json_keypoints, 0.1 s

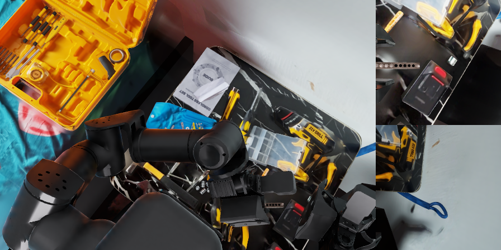R 463 -230 170, 81 12 -57, 14 -99 -1, 105. L 351 -82 64, 29 -37 -88, -79 -61 0, 45. Camera 43 -71 1364, 26 19 -95, 59 -81 0
{"right": {"points": [365.6, -244.9, 238.9, 454.1, -168.7, 170.7, 471.7, -292.1, 169.6]}, "left": {"points": [316.3, -37.4, 170.3, 325.1, -101.7, 64.4, 376.4, -62.5, 64.5]}}

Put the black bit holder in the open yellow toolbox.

{"left": {"points": [316.9, -38.2, 169.2, 326.7, -101.7, 63.2, 375.9, -64.1, 63.3]}}
